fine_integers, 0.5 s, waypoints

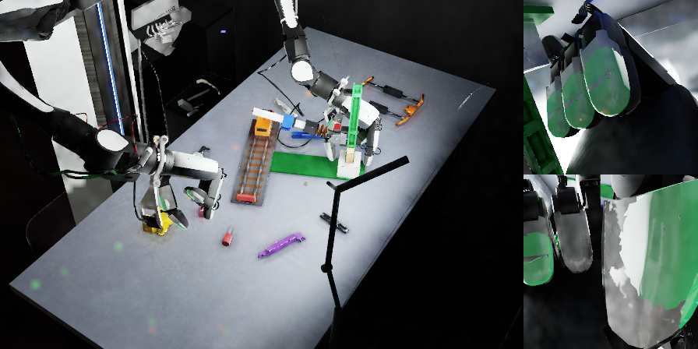R 440 -272 135, -1 0 -100, -50 -87 0, 33, tips 34 101 73, 35 43 78, 22 75 8, 38 73 -4, 53 71 -16. L 564 162 29, 32 -76 -56, 92 38 0, 66, tips 24 -118 81, 24 -28 84, 19 -74 16, 36 -73 4, 52 -73 -7. Camera 999 -866 1044, -40 59 -70, 83 56 0
44028,-27230,13488,-30355,8041,141,3307,3369,10095,7299,3478,4346,7824,2175,7505,827,3809,7264,-436,5334,7077,-1611,56396,16196,2897,12470,18681,-6618,6556,2364,-11808,8112,2439,-2798,8443,1908,-7376,1602,3553,-7334,424,5177,-7321,-742

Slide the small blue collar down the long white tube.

44044,-27236,13498,-30347,8059,118,3675,3371,10078,7297,3479,4384,7813,2177,7505,830,3809,7264,-436,5333,7077,-1612,56481,16150,3015,12447,18658,-6610,4377,2506,-11128,8068,2518,-3373,8362,1908,-7376,1602,3552,-7334,424,5177,-7321,-742
